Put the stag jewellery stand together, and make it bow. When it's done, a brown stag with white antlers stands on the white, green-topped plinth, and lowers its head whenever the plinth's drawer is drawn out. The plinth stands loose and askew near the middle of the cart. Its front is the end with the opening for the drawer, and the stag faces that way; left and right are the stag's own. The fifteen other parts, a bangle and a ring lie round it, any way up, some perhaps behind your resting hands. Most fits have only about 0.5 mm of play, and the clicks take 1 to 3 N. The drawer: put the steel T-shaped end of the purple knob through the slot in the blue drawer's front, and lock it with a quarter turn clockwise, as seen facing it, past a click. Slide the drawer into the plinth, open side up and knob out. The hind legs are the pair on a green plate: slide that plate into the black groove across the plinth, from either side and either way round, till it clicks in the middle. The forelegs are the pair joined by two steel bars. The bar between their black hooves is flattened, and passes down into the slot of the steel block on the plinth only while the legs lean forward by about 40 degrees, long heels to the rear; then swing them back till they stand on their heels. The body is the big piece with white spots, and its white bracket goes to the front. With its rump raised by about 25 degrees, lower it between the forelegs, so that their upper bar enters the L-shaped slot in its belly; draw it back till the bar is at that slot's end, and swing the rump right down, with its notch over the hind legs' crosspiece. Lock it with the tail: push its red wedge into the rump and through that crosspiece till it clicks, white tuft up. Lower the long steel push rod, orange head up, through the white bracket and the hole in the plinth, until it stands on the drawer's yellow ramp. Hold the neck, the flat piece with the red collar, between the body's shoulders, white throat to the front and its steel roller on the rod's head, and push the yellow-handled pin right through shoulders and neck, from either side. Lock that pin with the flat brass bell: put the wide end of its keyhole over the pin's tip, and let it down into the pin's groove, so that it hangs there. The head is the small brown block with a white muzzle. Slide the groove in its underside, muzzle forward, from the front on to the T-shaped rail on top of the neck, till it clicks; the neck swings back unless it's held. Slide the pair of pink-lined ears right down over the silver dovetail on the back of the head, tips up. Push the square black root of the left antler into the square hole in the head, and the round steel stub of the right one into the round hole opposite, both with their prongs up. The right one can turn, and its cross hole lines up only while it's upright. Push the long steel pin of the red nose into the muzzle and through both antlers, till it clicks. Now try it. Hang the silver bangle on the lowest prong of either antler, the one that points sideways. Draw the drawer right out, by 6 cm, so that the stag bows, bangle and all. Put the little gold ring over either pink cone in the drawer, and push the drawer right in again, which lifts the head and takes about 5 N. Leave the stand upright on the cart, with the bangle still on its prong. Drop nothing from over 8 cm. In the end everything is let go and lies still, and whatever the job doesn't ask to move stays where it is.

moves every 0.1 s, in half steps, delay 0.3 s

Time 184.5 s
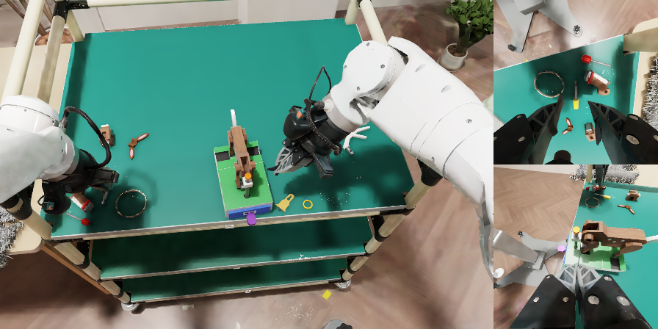C560 R512660338445582483471500596000e568585277 L426673341503597525401499516038e420562262

L500524502500500502492
L500522500500500502495
L502516500
L502508502
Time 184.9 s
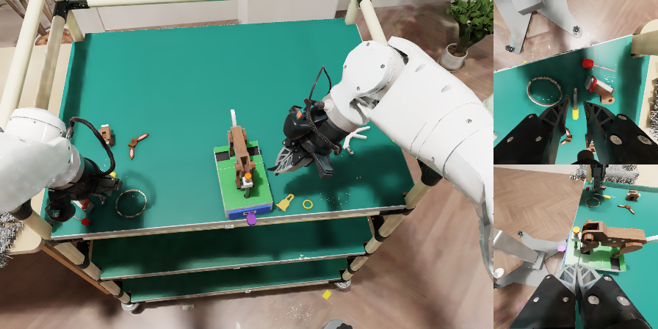C560 R512660338445582483471500596000e568585277 L425679340502597524401499516022e421566263

L502508504
L504510506
L504514506
L504512506
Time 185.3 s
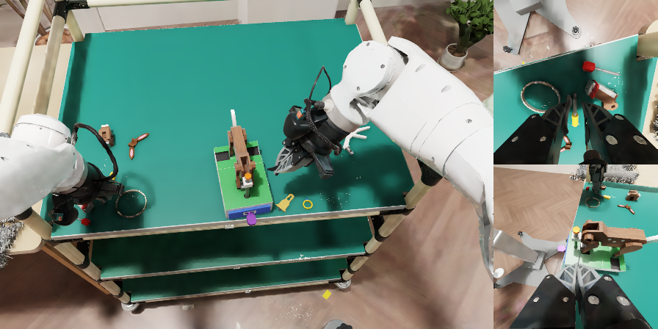C560 R512660338445582483471500596000e568585277 L425682340502597524401498516019e422568264

L504506504500500498480
L504502502500500498480
L502500502502500500493
L502500502502500500495
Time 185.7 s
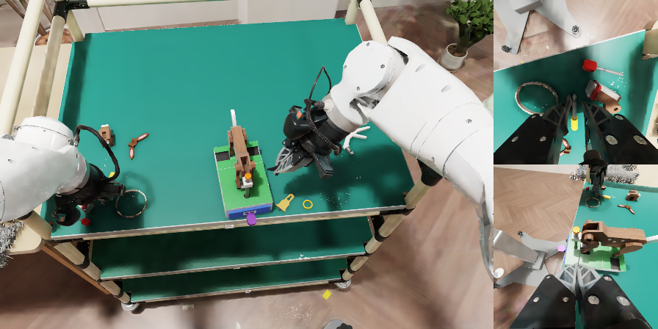C560 R512660338445582483471500596000e568585277 L425685340502597524401498515013e423570265

L502500500500500500495
L502498500500500500495
hold
hold
